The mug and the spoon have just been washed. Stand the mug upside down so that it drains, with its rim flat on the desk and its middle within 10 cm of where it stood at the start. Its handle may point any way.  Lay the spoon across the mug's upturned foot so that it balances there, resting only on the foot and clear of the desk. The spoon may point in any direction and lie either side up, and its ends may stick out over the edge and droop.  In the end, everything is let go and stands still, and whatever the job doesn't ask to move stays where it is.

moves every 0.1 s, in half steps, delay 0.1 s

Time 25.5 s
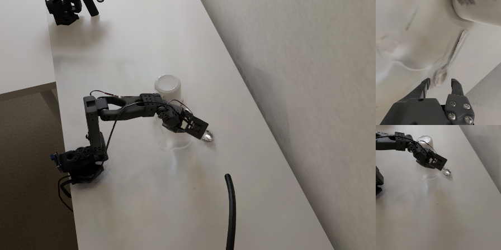C558 R505701372544589512449536421033

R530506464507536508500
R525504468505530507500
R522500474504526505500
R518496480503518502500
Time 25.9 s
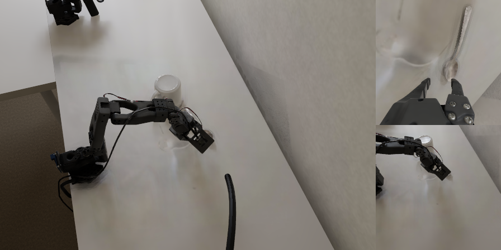C558 R509704366536593506431531435033

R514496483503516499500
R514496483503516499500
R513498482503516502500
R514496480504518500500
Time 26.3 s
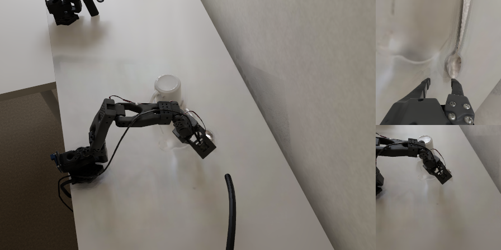C558 R511706364533594504425529441033

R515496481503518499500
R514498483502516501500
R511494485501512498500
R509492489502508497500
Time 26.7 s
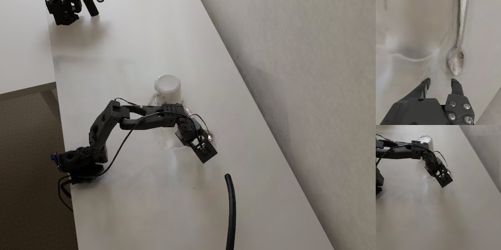C558 R512707362530595502420526447033

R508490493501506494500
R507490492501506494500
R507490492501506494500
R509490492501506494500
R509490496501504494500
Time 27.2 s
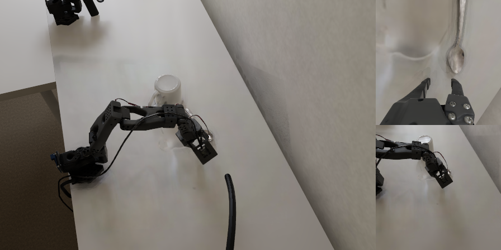C558 R512707361530595502419526448033

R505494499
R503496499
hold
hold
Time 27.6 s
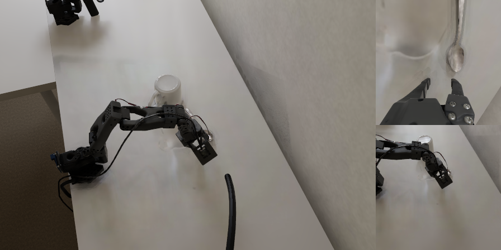C558 R512707361530595502418527449033

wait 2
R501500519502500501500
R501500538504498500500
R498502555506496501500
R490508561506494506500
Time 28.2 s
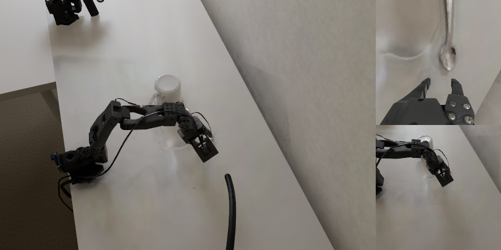C558 R514705364534594504418532452033

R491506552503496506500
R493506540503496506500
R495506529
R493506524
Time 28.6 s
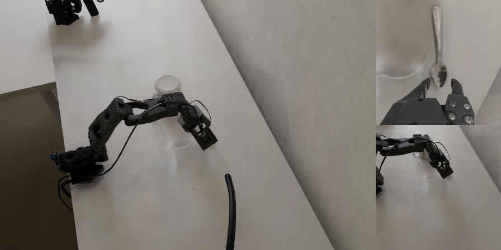C558 R514705372533594507418532452033

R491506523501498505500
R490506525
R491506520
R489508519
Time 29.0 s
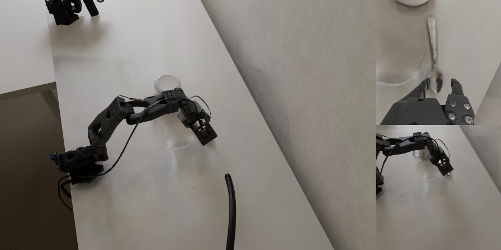C558 R514705376533594509418533453033

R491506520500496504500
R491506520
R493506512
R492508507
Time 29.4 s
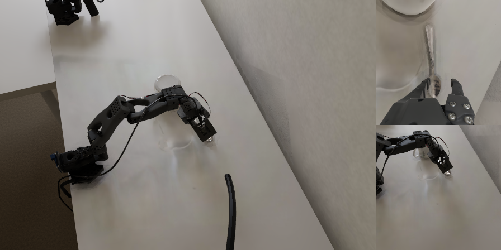C558 R513705379532594510418533453033

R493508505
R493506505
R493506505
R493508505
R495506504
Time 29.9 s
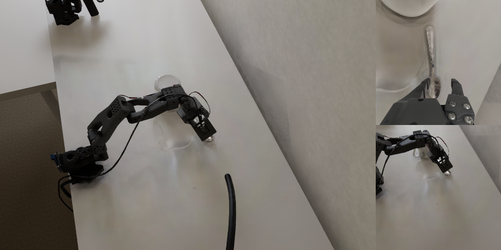C558 R513705380531594510418532452033

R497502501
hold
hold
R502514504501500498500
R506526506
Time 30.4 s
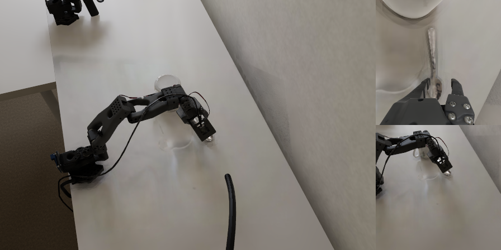C558 R512706380530595510418531452033

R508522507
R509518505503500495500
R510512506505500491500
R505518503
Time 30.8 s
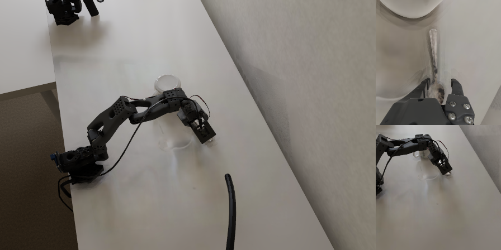C558 R513710381530595510418531452033

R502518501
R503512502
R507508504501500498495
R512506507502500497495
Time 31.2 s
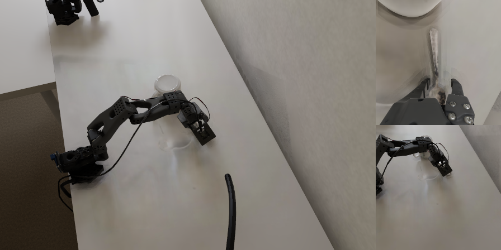C558 R513712381531595511418532452033

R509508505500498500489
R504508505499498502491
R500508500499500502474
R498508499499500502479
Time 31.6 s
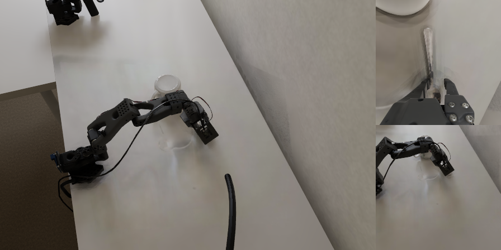C558 R515712382533594512419535452017

R498508499499500502490
R498506499
R498508499
R498506499
R498506499
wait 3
R500478500
R500452500501500498497
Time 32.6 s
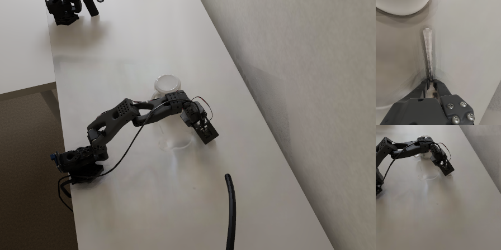C558 R515712382533594511419534452004

R498416503504498489497
R501382510511496474497
R493376519513492470497
R482392524511490476497
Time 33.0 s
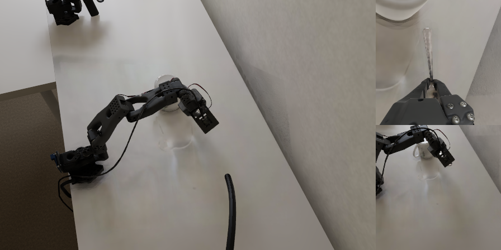C558 R515696383542589516424545453004

R471430541508482486497
R460472553501476498497
R454490556498474503497
R475488532500484500497
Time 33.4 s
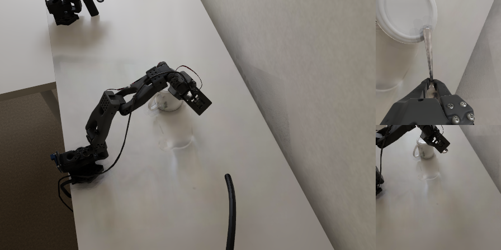C558 R508687392542587523432548444004

R471488530500484500497
R455490541499478502497
R445494551498472503497
R468488528500484500497
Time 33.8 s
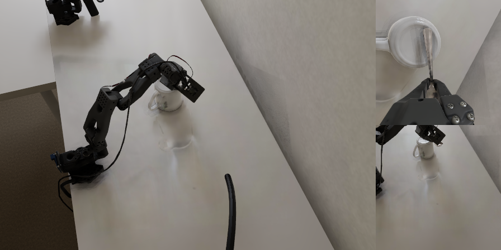C558 R501687401537588528440546435004

R472488521500486500497
R466490522500484500497
R464490526500482500497
R476488518501488498497
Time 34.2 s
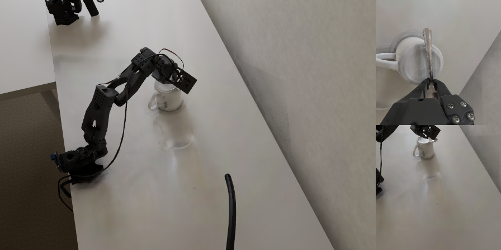C558 R495687406533589530445544429004

R481496512497490501497
R484504507496492502497
R490504506497494501497
R494502503498494499497
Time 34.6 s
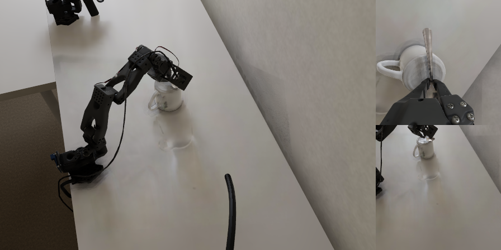C558 R491688409529591530449541425004

R497506501497496501497
R499506502
R499508502497498501497
hold
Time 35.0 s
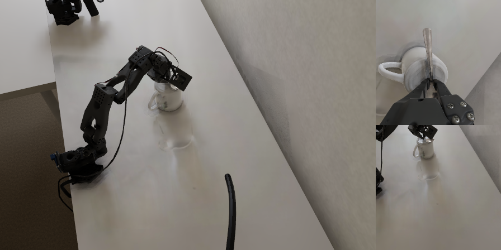C558 R490690409527592529449539423004

hold
hold
hold
hold
R499498502501498498515
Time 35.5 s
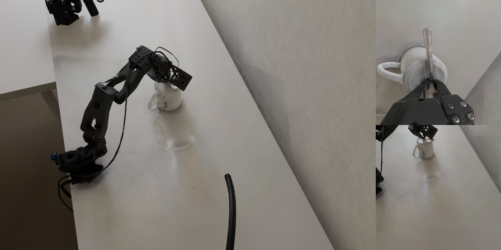C558 R490690410527592529449539423004

R499500502500498500515
R497500501500498500512
hold
hold
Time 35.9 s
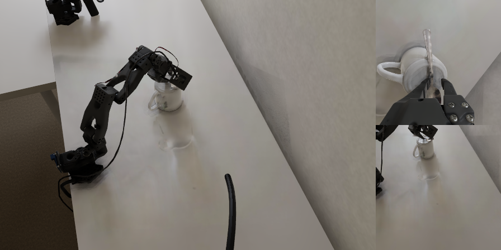C558 R490690410527592529450539423018

hold
hold
R499488495503502499505
R496476491505502496505
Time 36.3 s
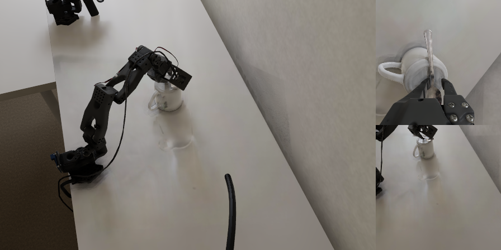C558 R490690410527592529450539423018

R490458485512500491508
R487438483518500485506
R478448471517500487512
R474466464512502491509
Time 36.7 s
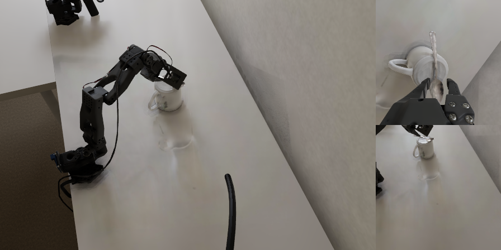C558 R486683405530589533452545425028

R477476468508502493506
R482478476508500493500
R490482485508500493500
R493486489506500494505
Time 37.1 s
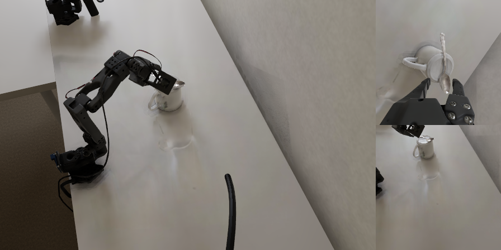C558 R481679399533587537453549426035

R493486489506500494505
R493486489507502495500
R494488490505502496500
R494488490505502496500
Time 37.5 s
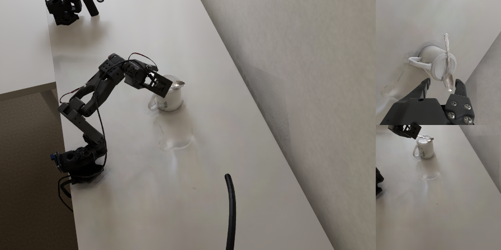C558 R478678397534586537454550426040

R494488490506502494500
R494488490505502496500
R497490494505502496500
R501490498505502496500
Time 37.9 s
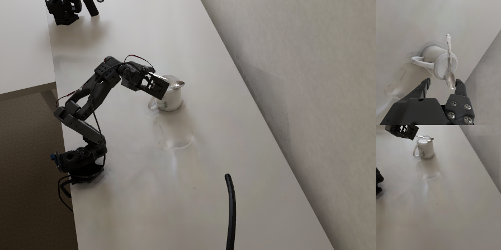C558 R477678395535586538455551427040

R503490499
R503490502
R504490500
R503490499
R503490502
